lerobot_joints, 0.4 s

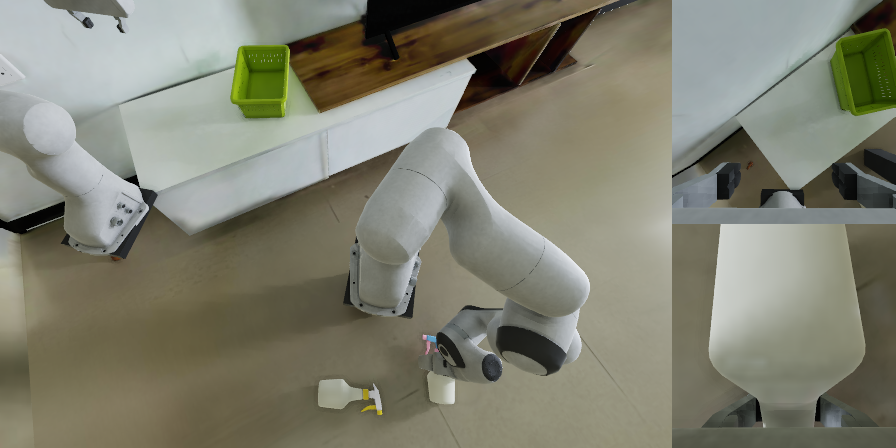R joints -112 100 -5 -92 21 182 86, -209 -667 36, -2 20 -98, -11 97 20, 29. L joints 0 -39 -1 -159 -1 120 44, 330 378 750, 0 0 -100, 1 -100 0, 78. Camera -269 -311 1217, 40 9 -91, 20 -98 0
{"right_j1.pos": -111.7, "right_j2.pos": 100.5, "right_j3.pos": -4.7, "right_j4.pos": -91.6, "right_j5.pos": 20.8, "right_j6.pos": 182.0, "right_j7.pos": 86.3, "right_grip.pos": 37, "left_j1.pos": -0.1, "left_j2.pos": -38.6, "left_j3.pos": -1.1, "left_j4.pos": -158.8, "left_j5.pos": -0.7, "left_j6.pos": 120.5, "left_j7.pos": 44.0, "left_grip.pos": 100}

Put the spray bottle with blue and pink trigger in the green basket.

{"right_j1.pos": -111.0, "right_j2.pos": 100.5, "right_j3.pos": -5.3, "right_j4.pos": -91.5, "right_j5.pos": 19.7, "right_j6.pos": 181.5, "right_j7.pos": 87.5, "right_grip.pos": 0, "left_j1.pos": -0.1, "left_j2.pos": -38.6, "left_j3.pos": -1.1, "left_j4.pos": -158.8, "left_j5.pos": -0.7, "left_j6.pos": 120.5, "left_j7.pos": 44.0, "left_grip.pos": 100}
